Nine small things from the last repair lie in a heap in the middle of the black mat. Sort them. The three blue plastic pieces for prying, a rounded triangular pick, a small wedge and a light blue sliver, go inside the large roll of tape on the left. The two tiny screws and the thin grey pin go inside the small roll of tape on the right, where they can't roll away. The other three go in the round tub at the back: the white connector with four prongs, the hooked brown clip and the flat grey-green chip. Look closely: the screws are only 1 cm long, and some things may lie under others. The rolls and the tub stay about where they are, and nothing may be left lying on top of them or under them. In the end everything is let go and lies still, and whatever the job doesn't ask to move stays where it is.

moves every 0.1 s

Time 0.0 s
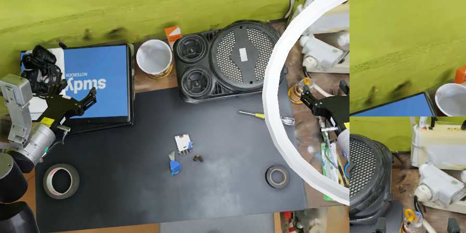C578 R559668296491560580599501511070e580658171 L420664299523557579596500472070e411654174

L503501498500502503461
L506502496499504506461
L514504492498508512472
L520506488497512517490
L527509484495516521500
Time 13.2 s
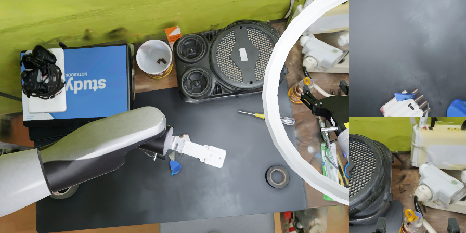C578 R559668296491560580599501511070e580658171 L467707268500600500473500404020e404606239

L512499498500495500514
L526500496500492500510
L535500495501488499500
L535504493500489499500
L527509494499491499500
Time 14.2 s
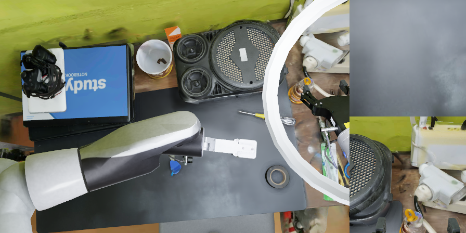C578 R559668296491560580599501511070e580658171 L482710266500600501492501400031e414616241

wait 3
L499501500
L499502500
L500503500
L500503500
L500502499
L499502499
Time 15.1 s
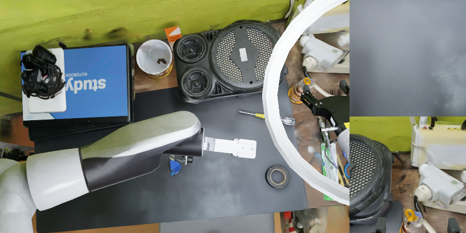C578 R559668296491560580599501511070e580658171 L482711266500600501492501400031e415616241

L500503500
L500503500
L500502500
L500502499e501495503
L499503500e501495503
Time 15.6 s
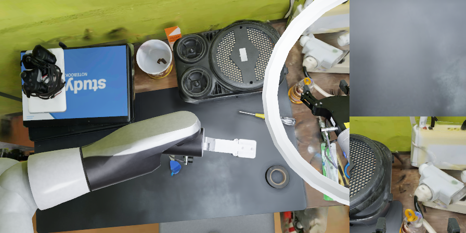C578 R559668296491560580599501511070e580658171 L482712266500600501492501400031e415616241

L500500500
hold
L500499500
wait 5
L499501499500500499495
L498503499499500499495
L498503499499500500494
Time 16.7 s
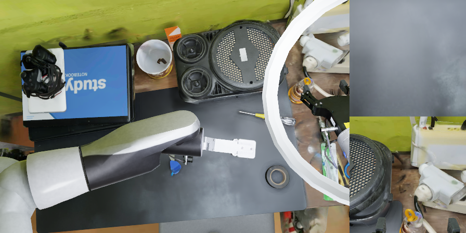C578 R559668296491560580599501511070e580658171 L482712266501600501492501400028e415615241

L498502499499499500494
L498502498499499500494
L498502498499500500494
L498501498500500500494
L498501498500500501494
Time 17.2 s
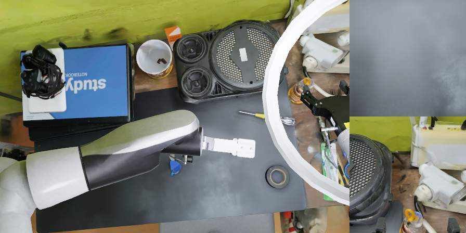C578 R559668296491560580599501511070e580658171 L482713266501600500492500400020e415615241

L499501499500500501494
L500501499500500500495
L499501500499500500495
L499493500499500500507
L499485500
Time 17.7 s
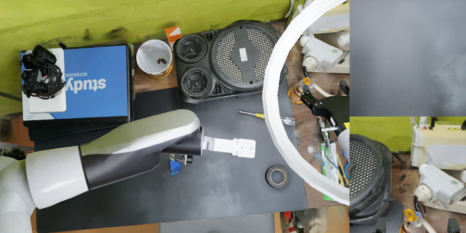C578 R559668296491560580599501511070e580658171 L482711265500600499492499400020e415615242

L500481501
L500482501
L500489501
L500496501
hold
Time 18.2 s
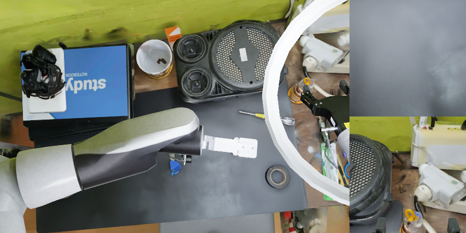C578 R559668296491560580599501511070e580658171 L482706266500600500492500400020e414611242

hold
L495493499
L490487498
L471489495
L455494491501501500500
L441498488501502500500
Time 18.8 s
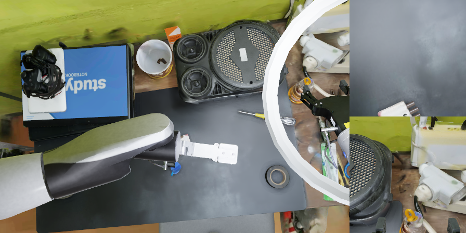C578 R559668296491560580599501511070e580658171 L472702263500600500491500400020e404607238

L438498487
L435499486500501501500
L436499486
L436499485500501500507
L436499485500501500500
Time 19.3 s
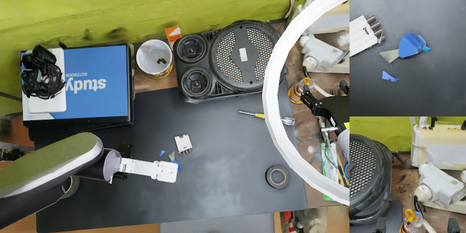C578 R559668296491560580599501511070e580658171 L437701254501600500486500401017e381597218

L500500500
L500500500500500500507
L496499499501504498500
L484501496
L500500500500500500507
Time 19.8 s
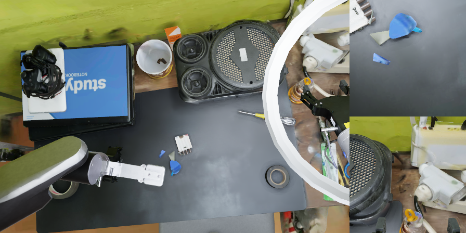C578 R559668296491560580599501511070e580658171 L434701253501600500486500401014e378595214

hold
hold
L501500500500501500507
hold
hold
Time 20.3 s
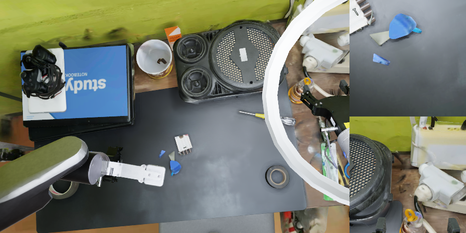C578 R559668296491560580599501511070e580658171 L434701253501600500486500401010e378595214

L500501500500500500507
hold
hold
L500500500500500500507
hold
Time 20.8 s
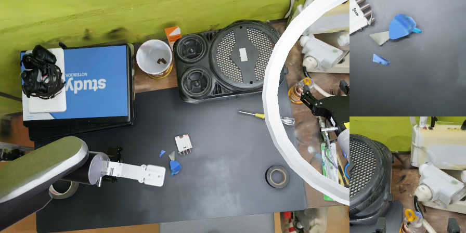C578 R559668296491560580599501511070e580658171 L434701253501600500486500401007e378595214

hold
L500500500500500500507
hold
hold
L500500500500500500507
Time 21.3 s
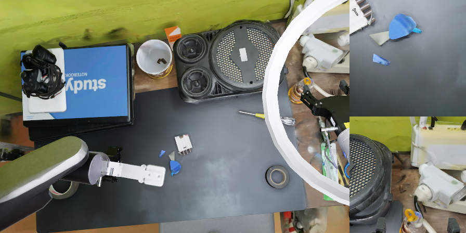C578 R559668296491560580599501511070e580658171 L434701253501600500486500401004e378595214

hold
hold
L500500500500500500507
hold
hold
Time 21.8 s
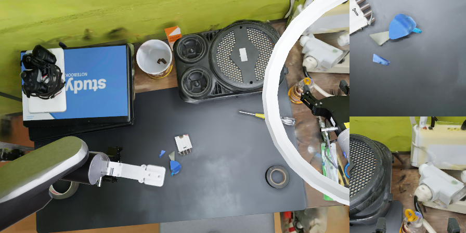C578 R559668296491560580599501511070e580658171 L434701253501600500486500401001e378595214

L500500500500500500507
hold
L505501501500501500532
L510502502500502500532
L522504505500505501524
L532505508500506501507
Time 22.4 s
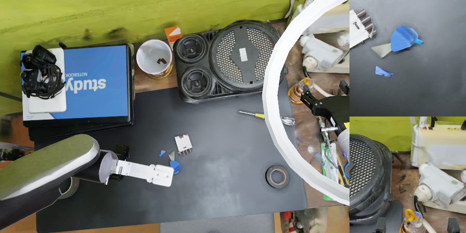C578 R559668296491560580599501511070e580658171 L440702255500600500482500402031e382597219

L542506509500508500500
L545508509500509500500
L542512508500508500500
L537516507500507500500
L522520504500504500500
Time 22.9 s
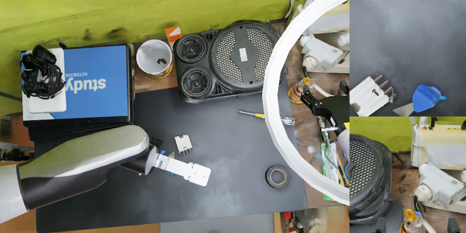C578 R559668296491560580599501511070e580658171 L459708259500600500469500405032e395603233

L510521502
L502517500
L501512499e502512498
L500508500500501500495e501509497
L500505499499500500495
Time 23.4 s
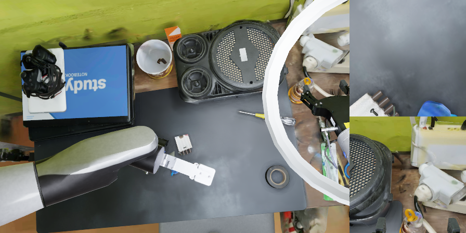C578 R559668296491560580599501511070e580658171 L461714260500600500468500405031e398608234

L500502500500500500494
L500501500500500500494
L499501500500500500494
L499501500500500500494
L499501500500500500494
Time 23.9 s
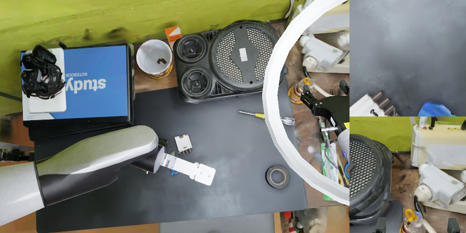C578 R559668296491560580599501511070e580658171 L461714260500600500468500405021e399608234

L499501500500500500494
L499501500500500500494
L499501501500500500495
L499501501500500500495
L499492500500500501507
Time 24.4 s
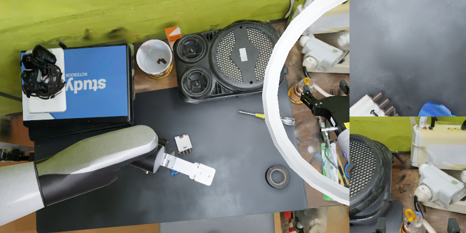C578 R559668296491560580599501511070e580658171 L461714260501600500467500405020e399608234

L499484500
L501480501
L501481502
L501488501
L501495501
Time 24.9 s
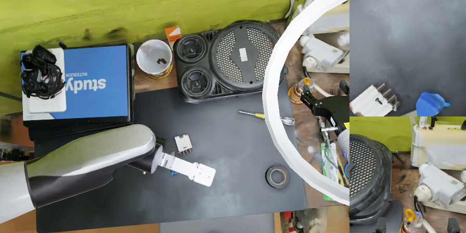C578 R559668296491560580599501511070e580658171 L461707260499600500467500405020e397604234

hold
hold
L495492499
L490486498
L470488495501498500500
L452492490
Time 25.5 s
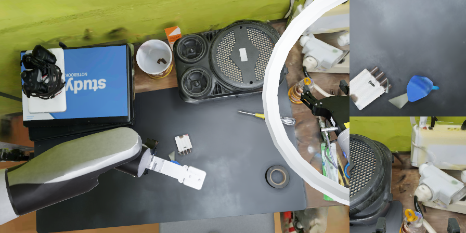C578 R559668296491560580599501511070e580658171 L456703258500600500468500405020e392601231

L439496487500497500500
L436496486500496500500
L433496486500496500500
L434496485500497500500
L433497485500496500500e476492442
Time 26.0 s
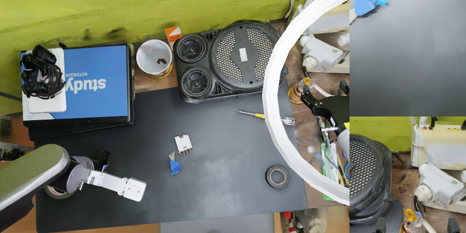C578 R559668296491560580599501511070e580658171 L421701250501600501472501404020e374593204

L434497485500496500500e482493444
L432498485499496501500
L433497485500496501500
L442505488500496501500
L452513490500496500500
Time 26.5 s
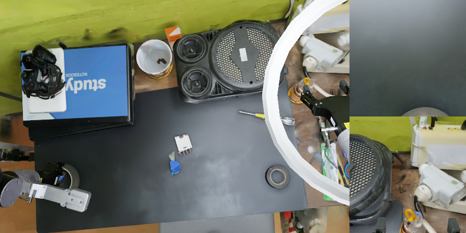C578 R559668296491560580599501511070e580658171 L390702243501600500476501403020e369589183

L473520493
L487523495
L499521498
L500517498
L500510499500501501514
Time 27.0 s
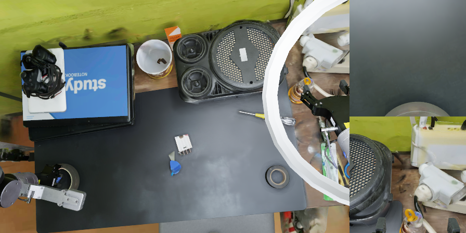C578 R559668296491560580599501511070e580658171 L385711241500600501478501403021e369590185

L500504499500500501511
L500501500500500500507
hold
hold
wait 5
L500492499
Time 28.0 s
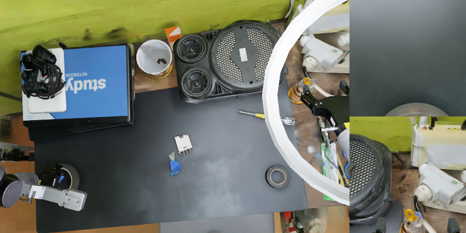C578 R559668296491560580599501511070e580658171 L385711241500600500477500403030e369591186

L500483500
L508469504
L516460507
L537476515501499500495
L553496521501498500495
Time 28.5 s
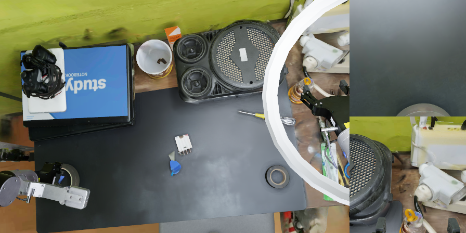C578 R559668296491560580599501511070e580658171 L391700243499600500480500402029e369589182

L564505521500500499494
L563506519500500499494
L564506518500500500494
L564506518500499500494e519522547
L565506518500500499494e524526544
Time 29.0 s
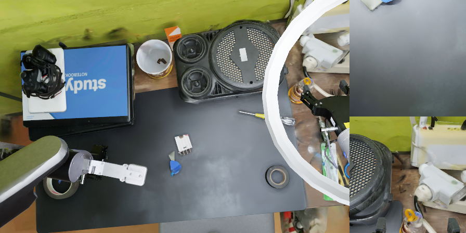C578 R559668296491560580599501511070e580658171 L423702254499600500483500401020e375596207

L564508517500499499500
L563507518
L563506519500499499500
L554505516
L545505513500499500500
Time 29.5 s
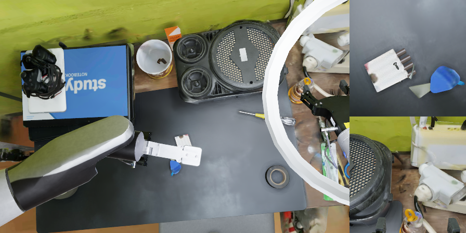C578 R559668296491560580599501511070e580658171 L453706264500600500486500401016e391607228

L530503509
L521501506
L509501503e506507502
L504500501e501505499
hold
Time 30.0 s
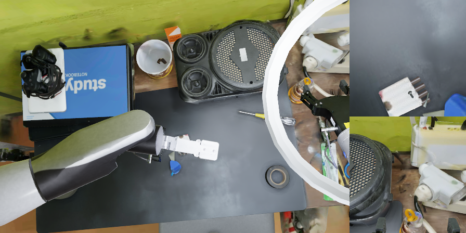C578 R559668296491560580599501511070e580658171 L462707266500600500487500401016e399611233

hold
hold
L506499500500498500500
L512500499500496500500
L527501497500493499500
L537502496501491499500
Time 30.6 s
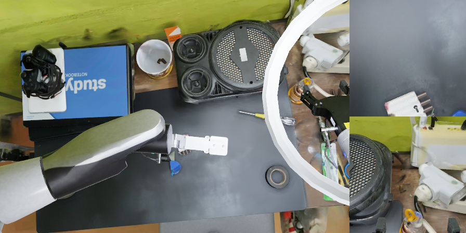C578 R559668296491560580599501511070e580658171 L469707266500600500495500400016e402614234

L537506495500493499500
L530510494499494500500
L515510497500496500500
L506510498
L500506500
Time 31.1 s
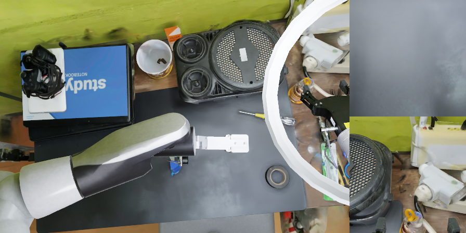C578 R559668296491560580599501511070e580658171 L478711265500600500503500400016e410621236

hold
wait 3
L500501501
L500502501
L500502500
L500502500
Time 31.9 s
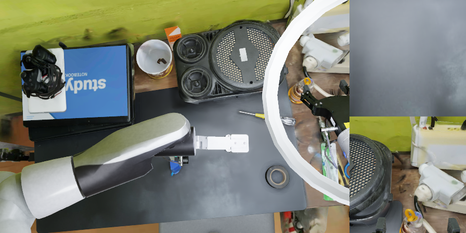C578 R559668296491560580599501511070e580658171 L478712265500600500503500400016e411622236

L500502500
L500503500
L500503500
L500502500
L500500500
hold
L500499500
L500498499
L499499499
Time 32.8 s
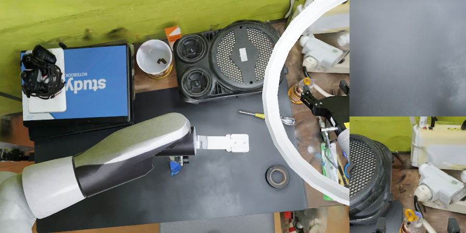C578 R559668296491560580599501511070e580658171 L479713265500600500503500400016e411622236

L499499499
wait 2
L499501500500500500495
L498503499500500500495
L498503499500500500495
L499502499499500501495
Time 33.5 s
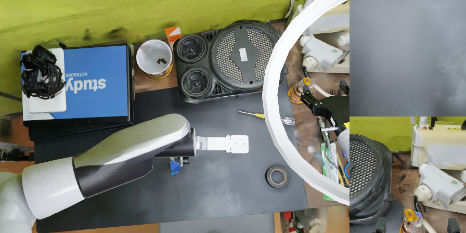C578 R559668296491560580599501511070e580658171 L478713265500600500502500400010e411622235

L499501500500500501495
L499501501500500500495
hold
hold
hold
L499500499500500500507
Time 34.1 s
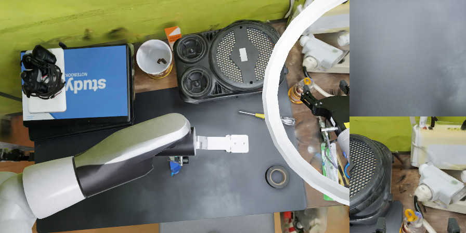C578 R559668296491560580599501511070e580658171 L478713265500600500502500400004e411622236

L500492499
L500484499
L500480501
L500481502
L500489501
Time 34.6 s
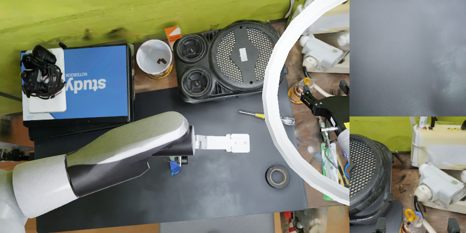C578 R559668296491560580599501511070e580658171 L478706265501600500502500400005e409618237

L500496501
hold
hold
hold
hold
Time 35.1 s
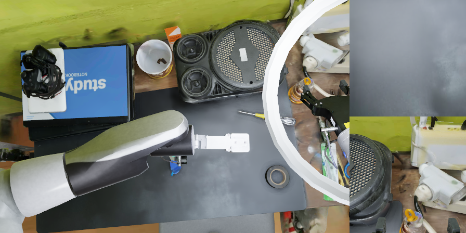C578 R559668296491560580599501511070e580658171 L478706265500600500503500400005e410616238

hold
L504494498
L509488497500502500500
L525487496502507499500e517484514
L541492489502510497500
L553496481502512497500
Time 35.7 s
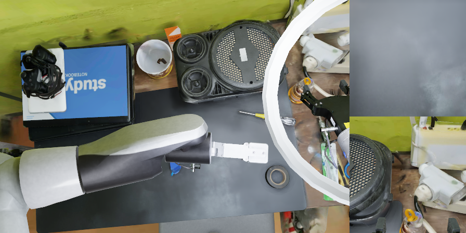C578 R559668296491560580599501511070e580658171 L488702262502600501495501400005e415611243

L558498480502513497500
L559498480502514497500
L560498480502513496500
L560499479502513496500
L560500478502513496500
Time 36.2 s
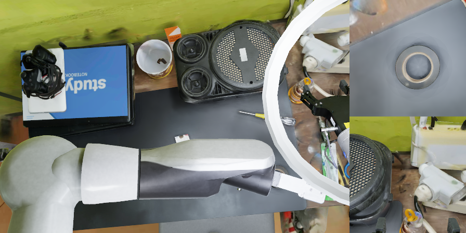C578 R559668296491560580599501511070e580658171 L518701253509600503473506404005e438612248

L557501479502513497500
L555503480503512497500
L538513487502508498500
L522522491501505499500
L507523497
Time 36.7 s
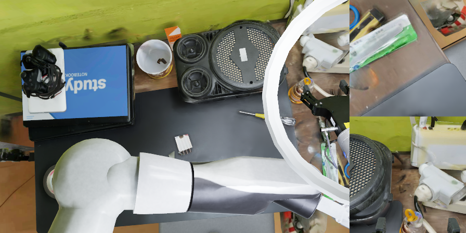C578 R559668296491560580599501511070e580658171 L541707246514599505457511410005e458615245

L503518497
L500510499500500500514
L500503497499499500507
hold
hold
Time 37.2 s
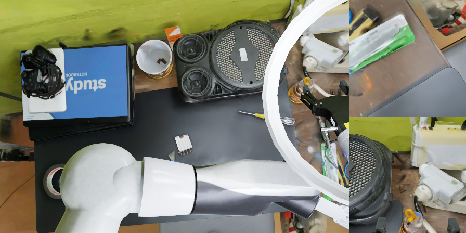C578 R559668296491560580599501511070e580658171 L541710245514599506457511410012e458618243

hold
hold
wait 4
L500492500
L500483500
L489474505
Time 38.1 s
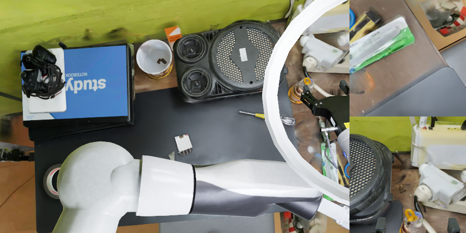C578 R559668296491560580599501511070e580658171 L540706245514599505457511410012e456616245

L476470509499500501500
L457484516499500502500
L446498520500500503500
L437507521500499504500
L439506520499499503500
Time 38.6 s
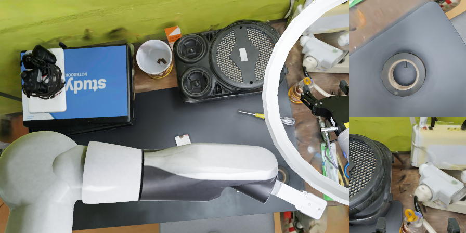C578 R559668296491560580599501511070e580658171 L516702252510599503457507410012e437608249

L438506519499499503500
L438506520500499504500
L438506519499499504500
L438505519499499504500
L438505519500498504500
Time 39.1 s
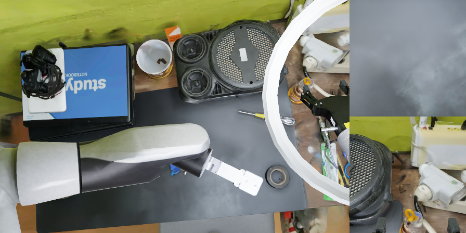C578 R559668296491560580599501511070e580658171 L485705261504600501458503409012e416601246

L439505518499499503500e462491486
L448505515499499503500e468494486
L456504513500498503500
L471502509
L479501508
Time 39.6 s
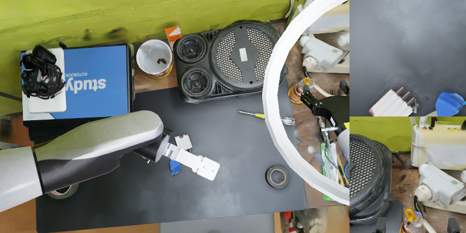C578 R559668296491560580599501511070e580658171 L464707266500600500459500409012e403598240

L490501504
L496500502
hold
hold
L505500498
L510501496
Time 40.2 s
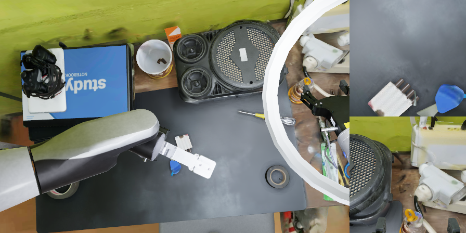C578 R559668296491560580599501511070e580658171 L462707267500600501460500408012e402597240

L522502490499501500500
L531502485
L528507487499502499500
L522511489
L510511494
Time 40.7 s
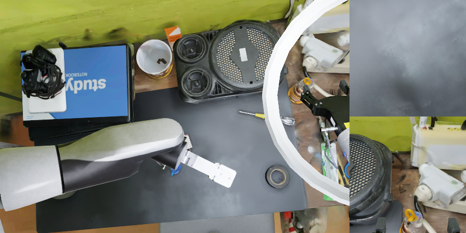C578 R559668296491560580599501511070e580658171 L473710262500600500459500409012e410602243

L505509497
L501506500
L501502500
hold
hold
L501501500501501500500
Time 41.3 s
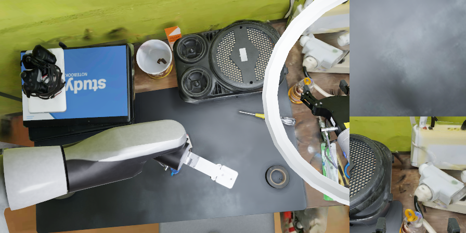C578 R559668296491560580599501511070e580658171 L474712261500600499459500409012e411603243

L501502500
L501503499
L501503499
L500503499
L500503500
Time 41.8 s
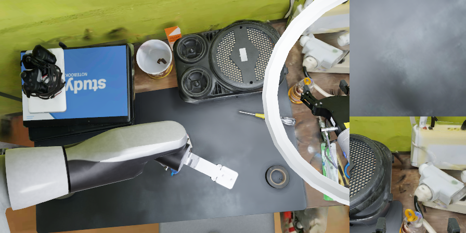C578 R559668296491560580599501511070e580658171 L474713261500600500458500409012e411604243

L500503499
L500503500
L500503499
L500500500
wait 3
L500502499
L500503498
L500503498500500500495
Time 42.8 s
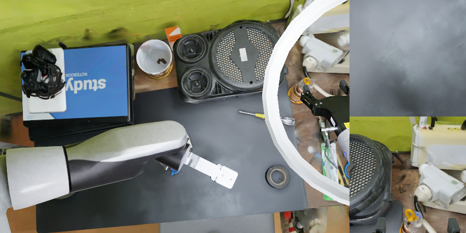C578 R559668296491560580599501511070e580658171 L475713262500600500458501409010e411604243

L500502498500500500495
L500502498499500500495
hold
hold
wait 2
L500492499500500500507
